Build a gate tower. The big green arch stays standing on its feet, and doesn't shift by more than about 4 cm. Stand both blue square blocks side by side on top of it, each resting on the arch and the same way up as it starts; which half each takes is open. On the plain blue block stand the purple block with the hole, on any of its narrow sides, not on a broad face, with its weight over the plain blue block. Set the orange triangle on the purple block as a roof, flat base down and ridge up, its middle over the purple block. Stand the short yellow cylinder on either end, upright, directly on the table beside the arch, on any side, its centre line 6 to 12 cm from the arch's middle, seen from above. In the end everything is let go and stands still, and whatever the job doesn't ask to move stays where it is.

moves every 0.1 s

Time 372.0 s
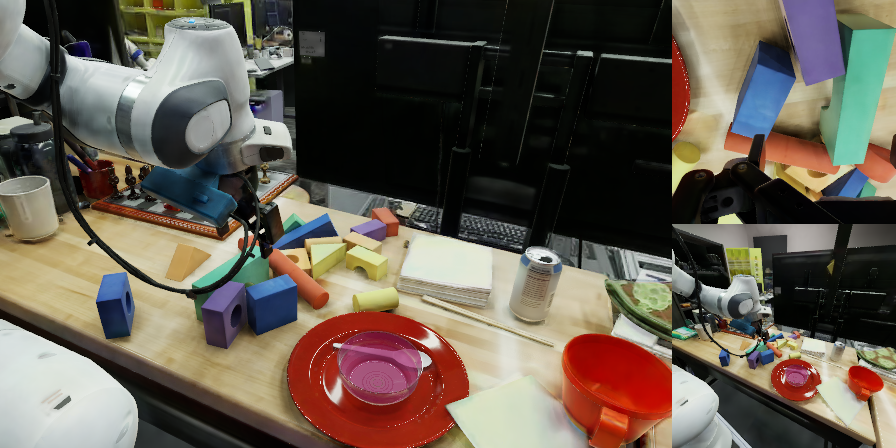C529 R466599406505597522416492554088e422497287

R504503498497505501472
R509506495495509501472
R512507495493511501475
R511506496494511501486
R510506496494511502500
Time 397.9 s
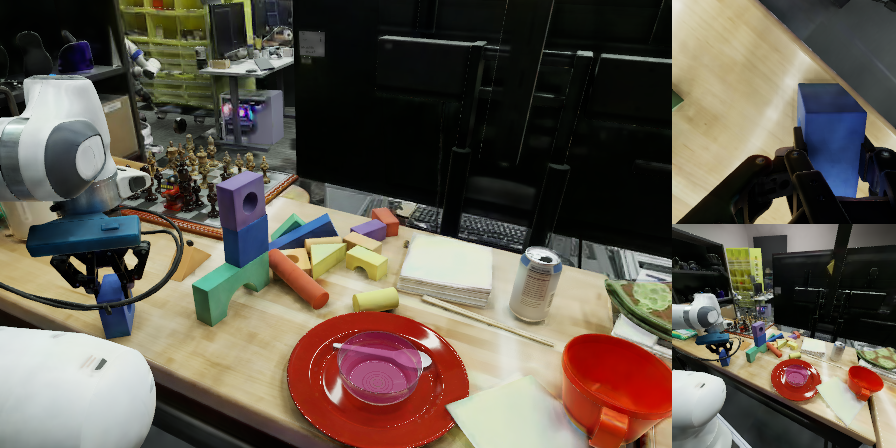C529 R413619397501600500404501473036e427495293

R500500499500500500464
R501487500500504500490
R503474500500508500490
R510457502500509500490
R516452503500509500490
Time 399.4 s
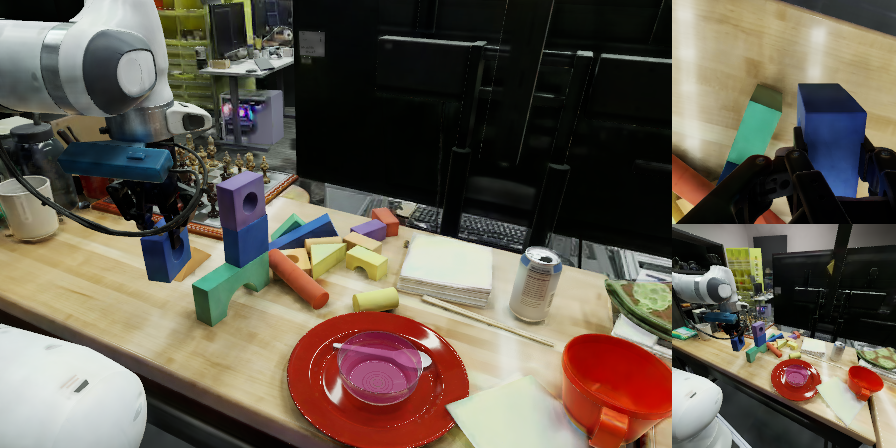C529 R435594401501600500401501516036e422498285

R514499504500509500490
R514499504500509499490
R514499504500509499490
R514499505500509500490
R514499505500510500490
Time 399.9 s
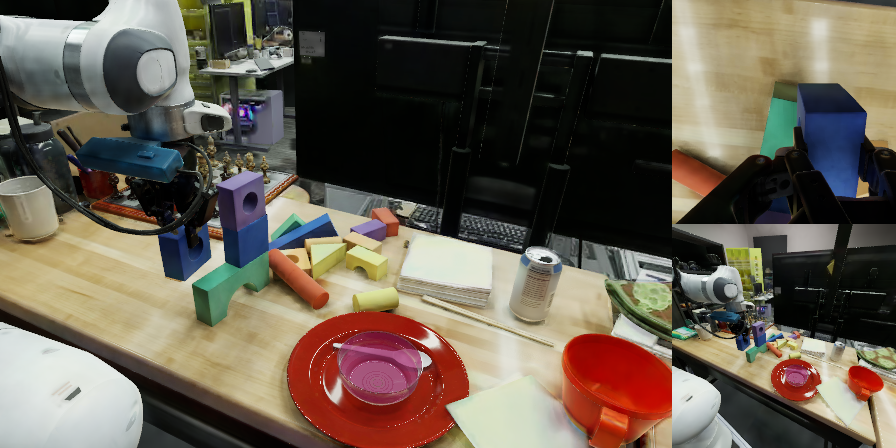C529 R443594403500600500406500535036e421497288

R514500505500510500490
R513500504500508499490
R511499504500506499490
R509499503500506500490
R505499503500503500490
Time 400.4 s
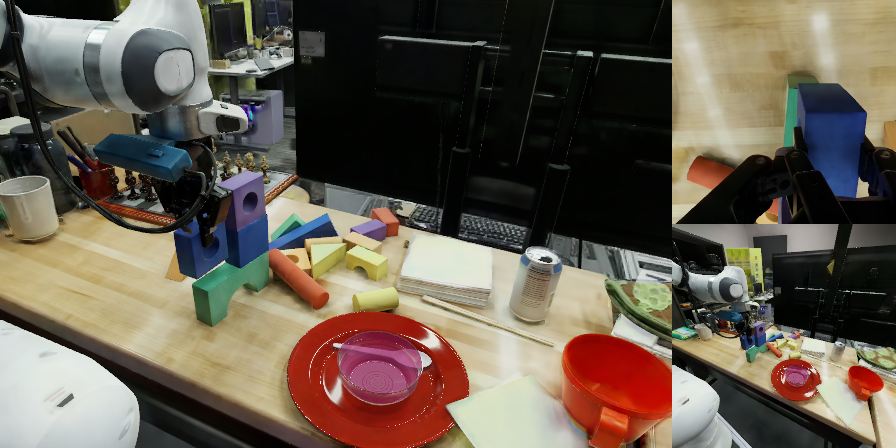C529 R448594404500600499412501547036e421496291

R505500502500503500490
R507499503500504500490
R509499503500505500490
R508500503500505500490
R504500502
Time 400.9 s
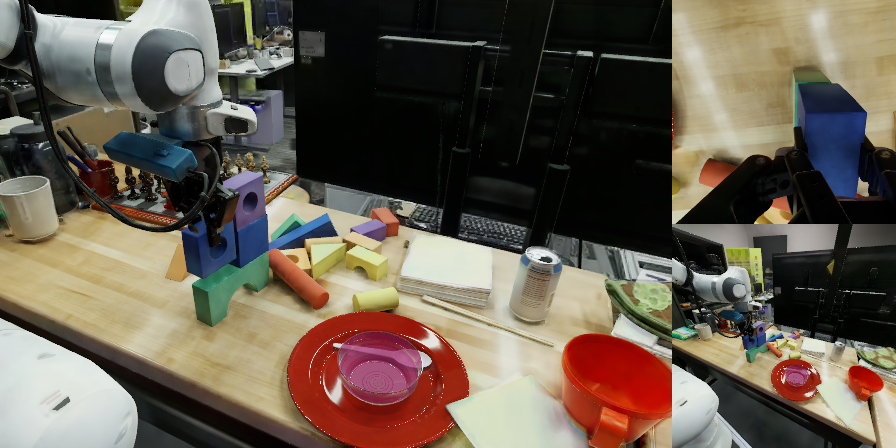C529 R451594405500600499415500553036e421496293

R502499501
hold
hold
hold
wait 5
R500506501
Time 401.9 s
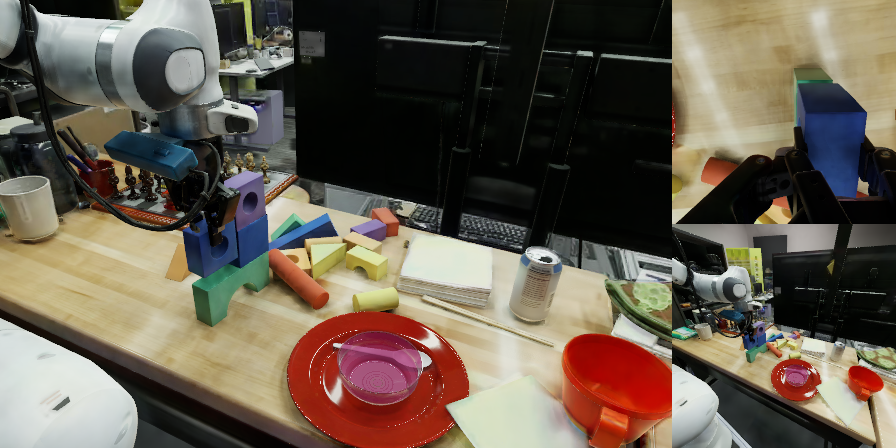C529 R451594405500600499415500553036e421496293

R500510501
R500510501
R500507501
R499506500
R500509500
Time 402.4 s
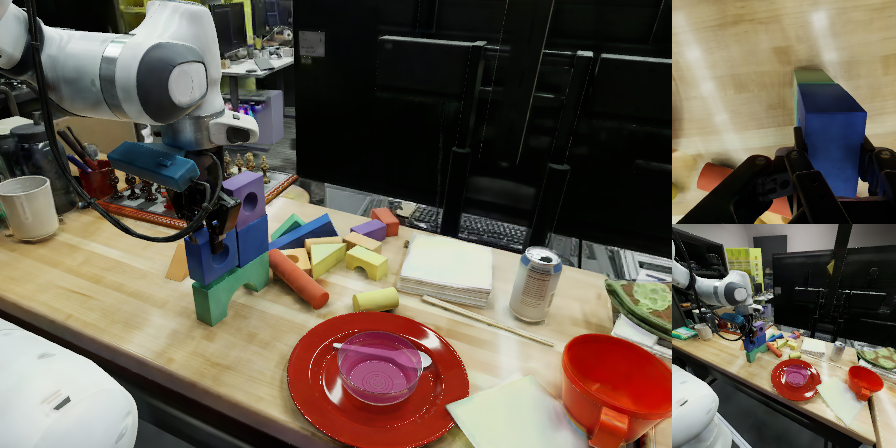C529 R451598405500600499415500553036e422495294

R500507500
R500504501
R500503500
R500503500
R500503500
